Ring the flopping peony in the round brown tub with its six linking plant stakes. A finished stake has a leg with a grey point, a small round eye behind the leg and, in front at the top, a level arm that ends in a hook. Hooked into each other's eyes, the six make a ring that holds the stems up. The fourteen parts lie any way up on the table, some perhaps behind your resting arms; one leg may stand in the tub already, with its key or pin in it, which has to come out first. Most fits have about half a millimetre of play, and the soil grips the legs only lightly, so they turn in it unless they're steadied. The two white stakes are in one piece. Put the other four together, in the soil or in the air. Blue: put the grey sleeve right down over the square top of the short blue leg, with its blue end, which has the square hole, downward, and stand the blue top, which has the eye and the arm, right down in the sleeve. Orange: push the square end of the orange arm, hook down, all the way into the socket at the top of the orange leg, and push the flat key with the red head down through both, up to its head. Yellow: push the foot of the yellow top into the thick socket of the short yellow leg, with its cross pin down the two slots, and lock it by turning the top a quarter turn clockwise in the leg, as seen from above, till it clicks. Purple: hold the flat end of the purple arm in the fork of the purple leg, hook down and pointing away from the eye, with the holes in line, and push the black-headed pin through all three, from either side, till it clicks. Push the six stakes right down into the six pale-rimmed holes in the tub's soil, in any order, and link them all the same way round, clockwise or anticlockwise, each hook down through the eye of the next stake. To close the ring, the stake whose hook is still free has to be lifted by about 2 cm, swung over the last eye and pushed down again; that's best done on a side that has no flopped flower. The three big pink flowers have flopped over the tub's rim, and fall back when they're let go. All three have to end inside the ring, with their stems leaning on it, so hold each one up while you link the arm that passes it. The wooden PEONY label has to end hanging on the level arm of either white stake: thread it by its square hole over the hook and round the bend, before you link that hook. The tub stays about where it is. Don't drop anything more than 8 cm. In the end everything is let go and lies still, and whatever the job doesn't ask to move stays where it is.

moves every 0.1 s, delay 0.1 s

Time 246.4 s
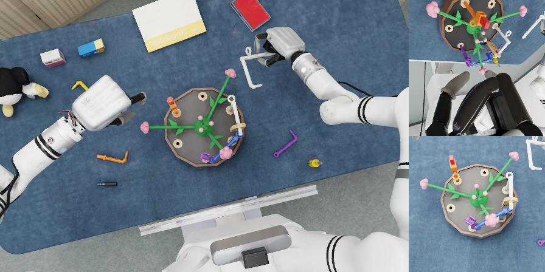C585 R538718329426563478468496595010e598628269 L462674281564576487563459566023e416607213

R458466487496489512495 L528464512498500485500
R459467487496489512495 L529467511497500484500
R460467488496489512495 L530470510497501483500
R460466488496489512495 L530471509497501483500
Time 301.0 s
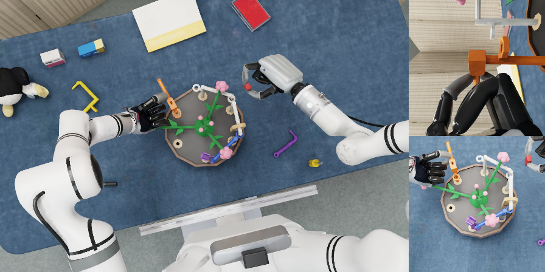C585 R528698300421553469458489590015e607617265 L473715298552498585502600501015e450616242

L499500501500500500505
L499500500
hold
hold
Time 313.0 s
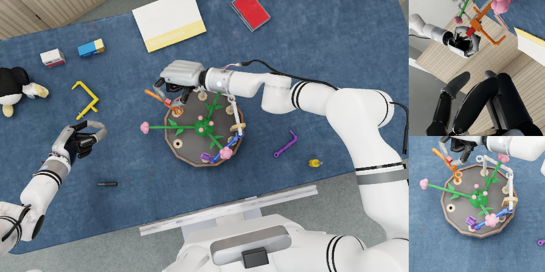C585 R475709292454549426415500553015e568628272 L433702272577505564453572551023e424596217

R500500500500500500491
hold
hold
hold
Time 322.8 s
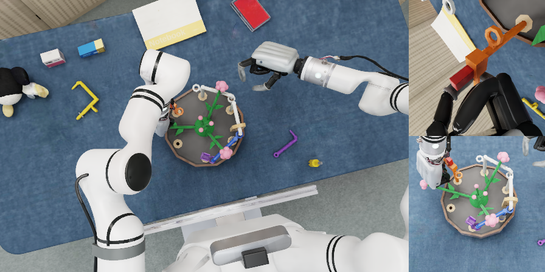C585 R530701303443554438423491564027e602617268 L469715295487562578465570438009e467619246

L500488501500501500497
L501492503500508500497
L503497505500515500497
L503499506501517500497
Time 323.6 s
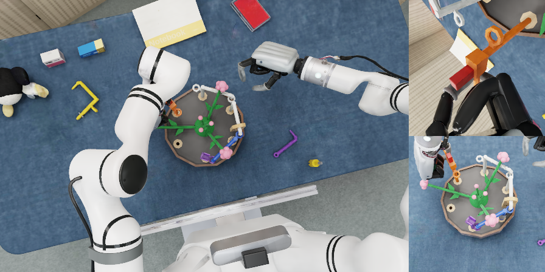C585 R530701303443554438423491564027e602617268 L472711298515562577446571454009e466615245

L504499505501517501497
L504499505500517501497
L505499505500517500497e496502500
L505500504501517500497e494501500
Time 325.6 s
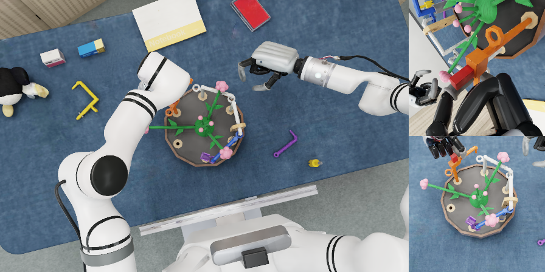C585 R530701303443554438423491564027e602617268 L484711298579562504442571541009e460615244

L505499498501517500497
L502499499500510500497
hold
hold
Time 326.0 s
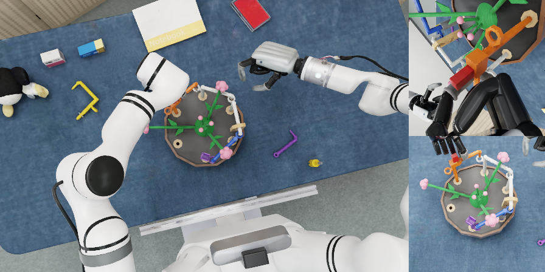C585 R530701303443554438423491564027e602617268 L485711297578562489451571551009e459615244

hold
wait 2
L501502499
L501503498501500500497
L500504499
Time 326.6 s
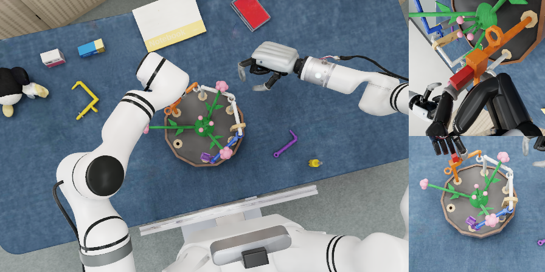C585 R530701303443554438423491564027e602617268 L485711297578561490451571551009e459615244

L498503501
L498503501
L499504500
L499503500
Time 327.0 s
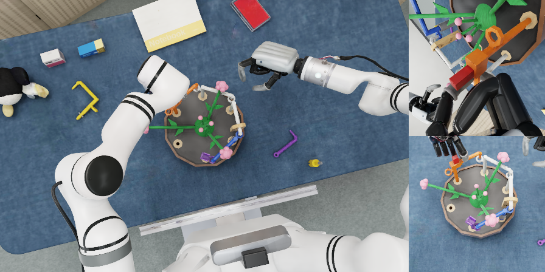C585 R530701303443554438423491564027e602617268 L485712297578562490451570552009e458615244

L499503501
L499503501
L499503501
L499502501
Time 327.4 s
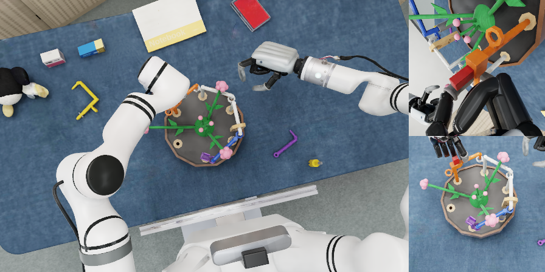C585 R530701303443554438423491564027e602617268 L485714297578561490451571551009e458616244

L498502500
L498504500
L499505500
L500504501
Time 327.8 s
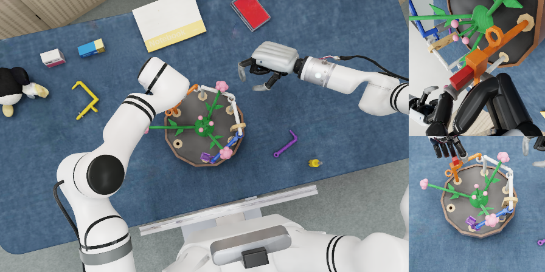C585 R530701303443554438423491564027e602617268 L485715297578562490451571551009e458616244

L499503501
L499503501
L499503500
L499503500
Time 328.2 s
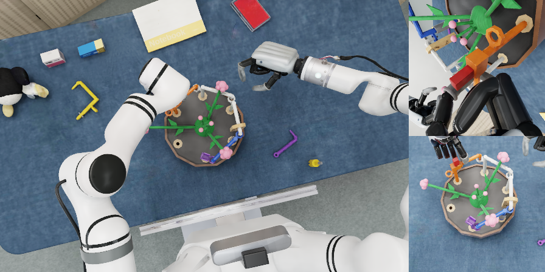C585 R530701303443554438423491564027e602617268 L485716297578561490451570551009e459617245

L500500500
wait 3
R500500500500500500509 L500500500500500500524
R500500500500500500509 L500500500500500500524
R500500500500500500506 L500500500500500500513
L500500500500500500505
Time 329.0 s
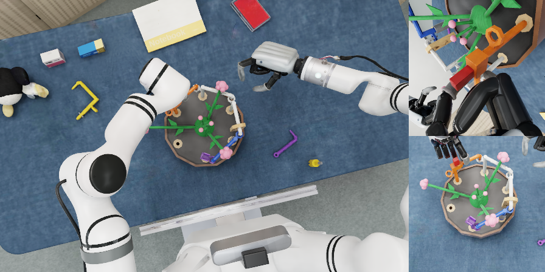C585 R530701303443554438423491564032e602617268 L485716297578562490451570552020e459617245

hold
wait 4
R512508497501501499500 L498497503
R524517493 L496493506
R529521490501501498500 L496491507
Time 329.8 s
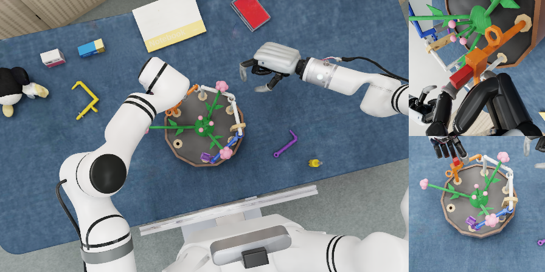C585 R533703303443555439424491564032e603618267 L485715298578562490451570552021e459617245

R528520489502500498500 L495489507
R527519489501500498500 L492487508
R528520488501501498500 L492486509
R527518486502501498500 L490484504502500500500
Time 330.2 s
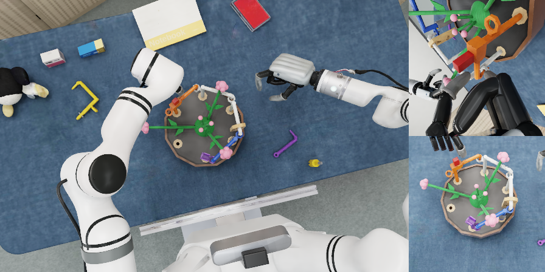C585 R545711299444559441424492564032e608623265 L482711300578562490451570552021e458617244

R527518483501501498500 L488483498504501500500
R525517483501501498500 L484483497504501501500
R525516482501500498500 L480481495505501501500
R525516480501500498500 L478480491507502501500
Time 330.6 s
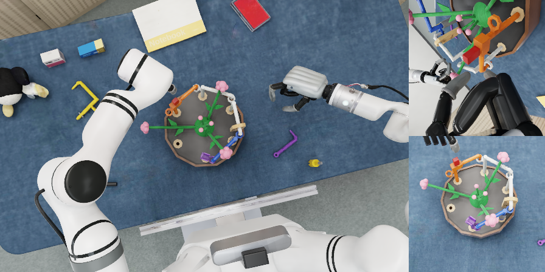C585 R556718292446562443424492565032e614628261 L477704299578563491451568555021e452609241

R525516480501501497500 L475480490507502501500
R525516479 L473483488508503501500
R524516479500501498500 L471487486509503502500
R525517480 L470489486509503502500e471483473
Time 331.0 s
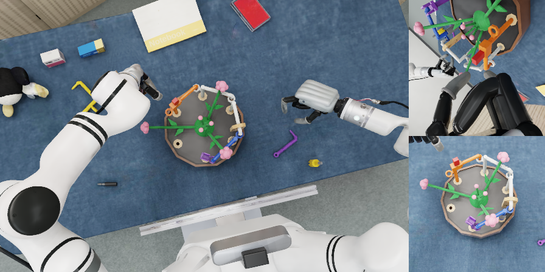C585 R566725284447565445424494565032e619632257 L468698293576564495453561563021e442598233

R524515480501501498500 L470490486509503502500e472487472
R524516478 L469492485509503502500
R523515478500501498500 L470493485509503502500
R523514476501501497500 L470499485508503502500
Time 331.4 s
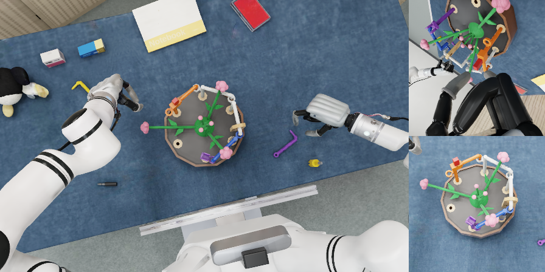C585 R576731276449567446425495566032e623637252 L456694287575566501454552572021e431592221

R522513474 L470503484508504502500
R520513473500501498500 L471505483508504502500
R517511476 L472510484508504502500
R513507480500500499500 L477513487507504502500
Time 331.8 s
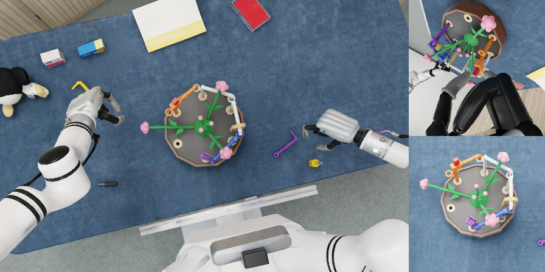C585 R585737266450569448426497567032e627642246 L444696280574567506455542579021e424591211

R511506483 L481512489505503502500
R508505486500501499500 L486510491504502501500
R505504491 L490507494502501501500
R504503492 L496503498
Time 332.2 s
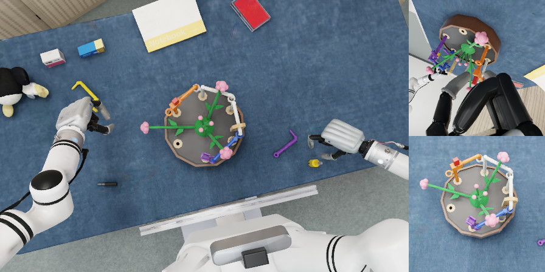C585 R589739260451570448426498567032e629644242 L437701276573568508457536583021e416597204

R505503492
R505503491500500499500
R504502493
R504502493
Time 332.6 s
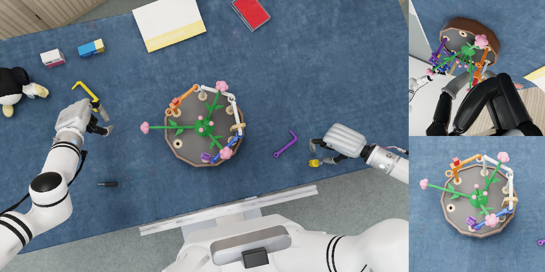C585 R591740257452571449426498567032e630645240 L437701275573568508457536583022e415597203

R505502494
R504502493499500499500
R502502495
R502501498
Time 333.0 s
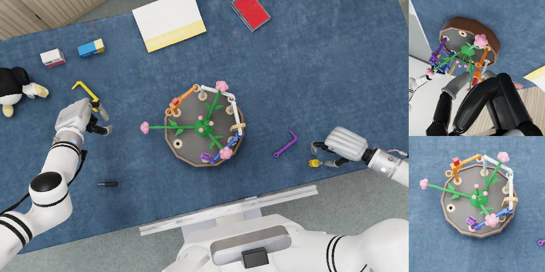C585 R592741255452571448426499567032e630646239 L437701276573568508457535583022e415597203

R502501499
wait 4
R499502498
R498505497
R497505497
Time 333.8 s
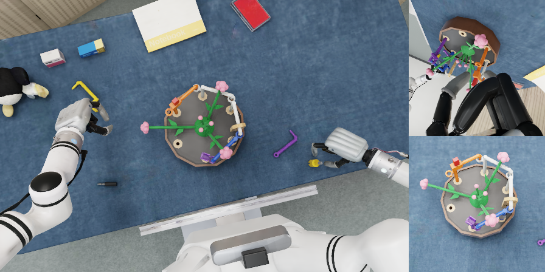C585 R593742254452571448426500567032e630646239 L437701276573568508457535583022e415597203

R497505497
R497505497
R497505497
R497505497
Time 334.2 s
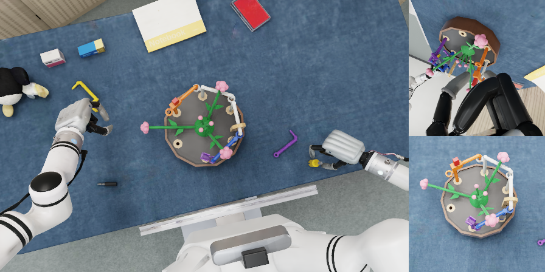C585 R591744253452571448426500567032e630648238 L437701276573568508457535583022e415597203

R497506497
R497505498
R498504498
R498503498
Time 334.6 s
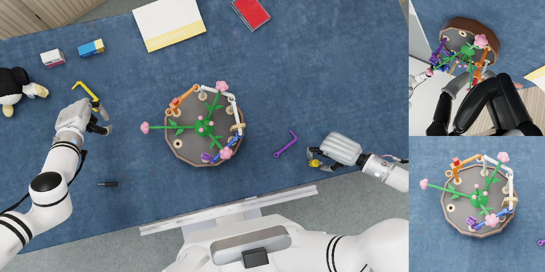C585 R590746252452571448426500567032e630649237 L437701276573568508457535583022e415597203

R498503499
R498503500
hold
hold
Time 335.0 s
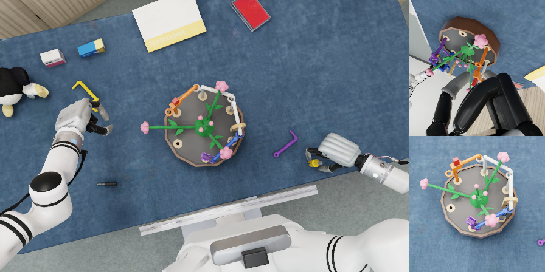C585 R590747251452571448426500567032e629650237 L437701276573568508457535583022e415597203

hold
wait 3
R500500500501500500464
R500500500501500500464
R499499500500500500483
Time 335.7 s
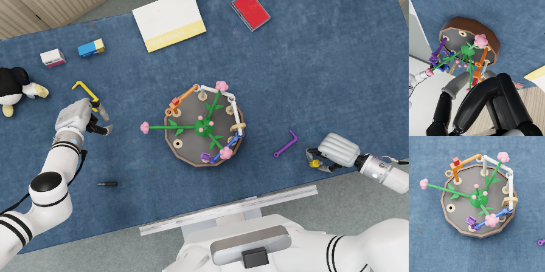C585 R590747251453571448426500567023e629651237 L437701276573568508457535583022e415597203

R499499500500500500483
R500499500500500500483
hold
hold
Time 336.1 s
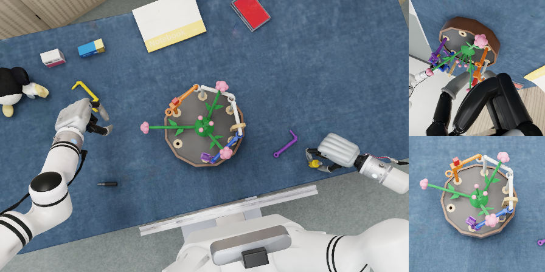C585 R590747251452571448426499567023e630650237 L437701276573568508457535583022e415597203

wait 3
R500489500
R500478500
R501473501
R500472500
R500483500
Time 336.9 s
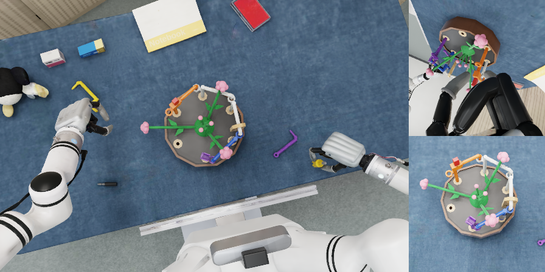C585 R590738251452571448426500568023e631643239 L437701276573568508457535583022e415597203

R500494500
hold
hold
hold
R488494508501498502490 L500485500500500500515
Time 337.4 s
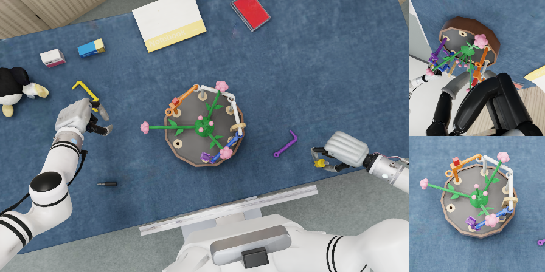C585 R590735251452571449426500568023e631639241 L437701276573568508457535583022e416596203

R478488517503496504490 L500470500500500500515
R474485522504495504490 L499462500501500500508
R485491514502497502490 L500477499
R484491514502497503490 L500477500
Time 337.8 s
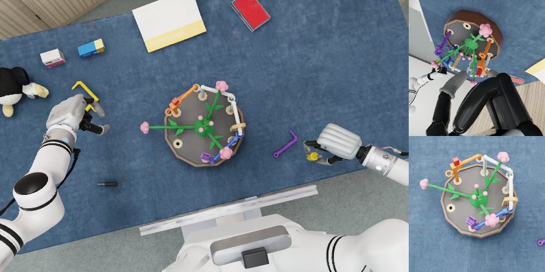C585 R582731257452571448423494564023e629637245 L437690276572569508458535584033e421587200

R479489517503496504490 L501470499
R473485522504496505490 L501462502
R484490514502498503490 L501476502
R484491514502497502490 L507478505503500494500
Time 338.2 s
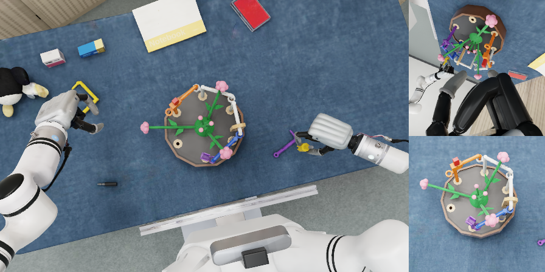C585 R574727263451570449421488559023e626636250 L437679276572569507458535584033e428578196

R479489518503496503490 L511475504504503492500
R473485523504495505490 L513469509506500490500
R485491513502497503490 L509479506503498492500e494502487
R494497505 L504491503501496494500
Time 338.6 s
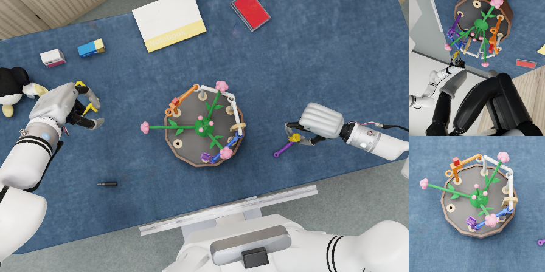C585 R566722270450570448418482555023e622634254 L441670277577563506465533588033e429576191

R489494509502498502490 L507494502502500494500
R478488517503496504490 L514489505504504491500
R472485522504496505490 L517486508506503488500
R483491514503497503490 L511492504503500491500
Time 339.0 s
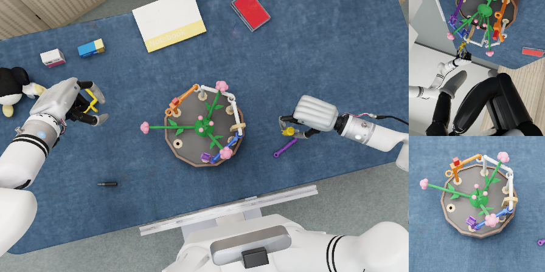C585 R560718275450569448417477551023e619633257 L445666279583556506472532590033e426579188

R483492513502497503490 L510495504503500492500
R477489516502496504490 L514494506504503491500
R471485520504495505490 L516493507505504489500
R483491512503497503490 L510496504503502493500
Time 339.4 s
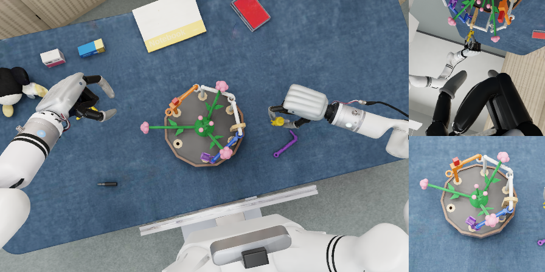C585 R552714281449568448416471546023e615633260 L451663282589545506479530593033e420585186

R482490510502497503490 L510498504503502493500
R475487512502496504490 L515497506505503491500
R468484515503495505490 L517498506505504489500
R481491509502497503490 L510499504503502493500
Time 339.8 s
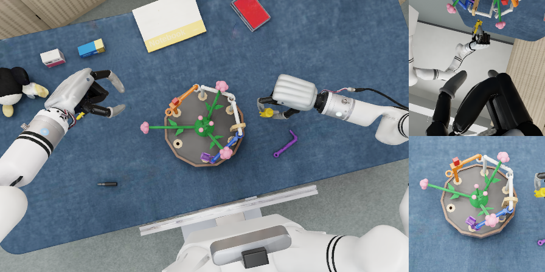C585 R542709286448567448415465540023e610633263 L456661284594534504487526596033e414594186

R480491506502497503490 L510502504503502493500
R473488506502496504490 L515503506504504491500
R466484508502494506490 L518505507505504489500
R480491505501497504490 L511503504503502493500
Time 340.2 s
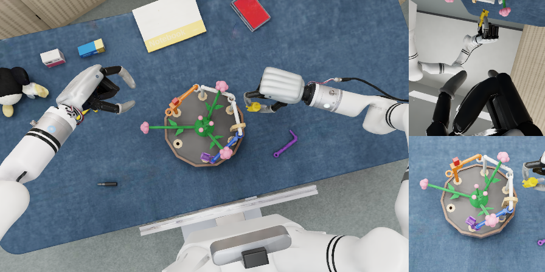C585 R533704289447566446415460534023e605633266 L462662286597523501494521598033e408606186

R479491503502497504490 L510508504503502493500
R472488502501496504490 L513512506505504491500e493554503
R465483503502494506490 L519517505505505489500
R480491503501497503490 L511510504503503494500
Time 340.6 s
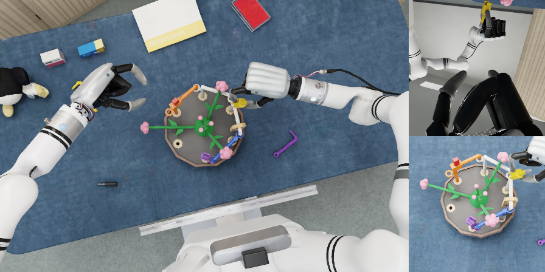C585 R522699290447564444416454528023e600634268 L467666288599512497501515599033e406623187

R480491502501497503490 L512514504502503493500
R472488502501496504490 L515521507505504491500
R467485502502495506490 L520526505504505488500
R468486502501495505490 L519524506505504488500
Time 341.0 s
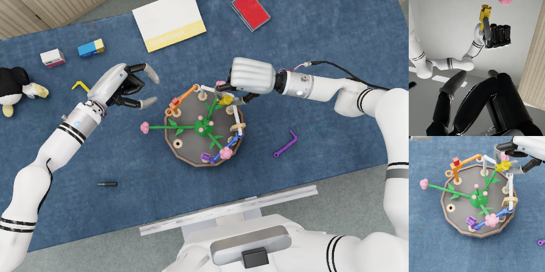C585 R512695291446562442417449523023e593635270 L473673291600502492508508599033e409644190

R467485503501495505490 L519524506505504488500e535561508
R468485503502495505490 L519522505504504488500
R479491501502497504490 L514514503502503492500
R483492501501498504490 L507503501500502496500
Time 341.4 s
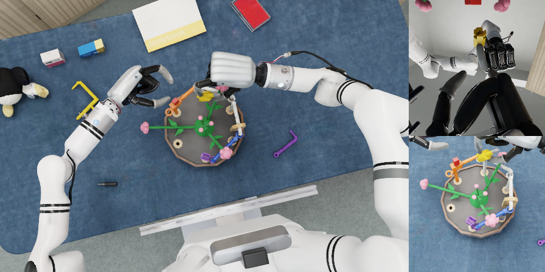C585 R500689292447559440419444516023e585638271 L479683294598489486514500599033e421666193

R483492501500498503490
R483491501501497503490
R486494501501498502490
R489495500501498502490
